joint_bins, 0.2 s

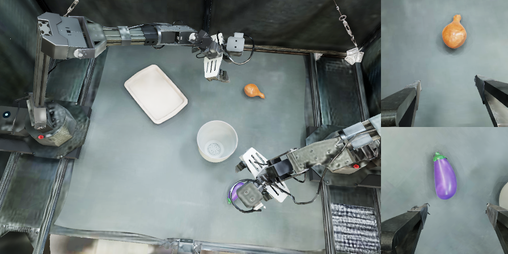R joints 25 -9 42 -6 38 -17, -123 -161 96, -8 31 -95, 69 70 17, 66. L joints 29 31 -9 -26 34 50, 245 -92 100, 4 -62 -78, -99 6 -10, 66. Camera -270 -2 846, 37 3 -93, 10 -100 1

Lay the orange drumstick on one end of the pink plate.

129 134 128 128 124 128 253 133 152 107 94 150 172 255
